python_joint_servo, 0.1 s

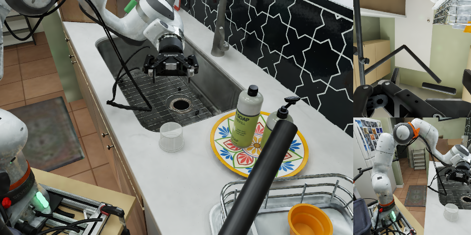R joints -8 24 -19 -102 -52 61 133, 376 288 450, 34 -94 -6, 94 34 -1, 88. Camera 592 -307 884, -24 71 -67, 95 32 0
arm.servo_j([-0.134, 0.418, -0.334, -1.782, -0.901, 1.066, 2.321])
arm.gripper.move(0.088)

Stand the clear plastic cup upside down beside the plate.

arm.servo_j([-0.125, 0.427, -0.336, -1.788, -0.928, 1.048, 2.318])
